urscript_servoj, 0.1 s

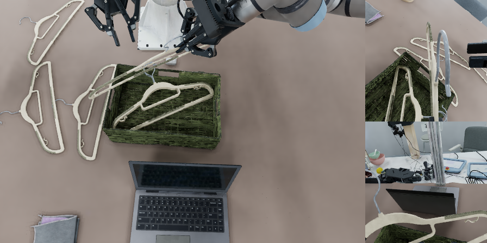R joints 15 -67 135 -86 54 -295, 415 -112 369, 75 26 -60, 21 -96 -16, 36. L joints -45 -128 -106 -121 -137 -33, 426 28 350, -5 -65 -76, -80 -43 42, 5. Camera 855 -11 824, -42 7 -91, 5 100 5
servoj([0.2680, -1.1638, 2.3567, -1.4986, 0.9485, -5.1568]) # right
rq_move(149) # right
servoj([-0.7843, -2.2324, -1.8544, -2.1099, -2.3855, -0.5684]) # left
rq_move(240) # left

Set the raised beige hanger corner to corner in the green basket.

servoj([0.3615, -1.3418, 2.4053, -1.6350, 1.1449, -4.7086]) # right
rq_move(150) # right
servoj([-0.6887, -2.2391, -1.9592, -1.8112, -2.1400, -0.3022]) # left
rq_move(255) # left
